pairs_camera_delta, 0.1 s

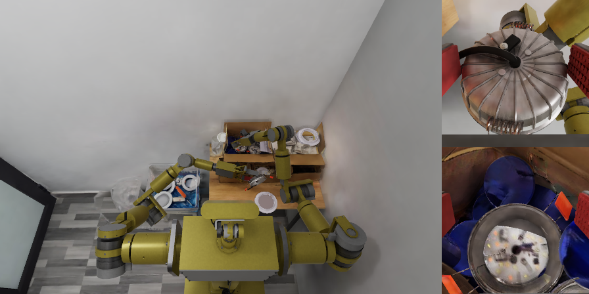R 96 -39 1376, -38 4 92, 79 -50 35, 82. L 172 149 1177, 97 23 -9, 3 -48 -88, 76. Camera 1258, 0 -56 -83

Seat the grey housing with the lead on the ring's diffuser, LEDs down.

R: position x=+0 y=+0 z=+0 grip=+1 | L: position x=+3 y=+5 z=+4 rotation rx=+2.3 ry=-0.5 rz=+1.0 grip=-6
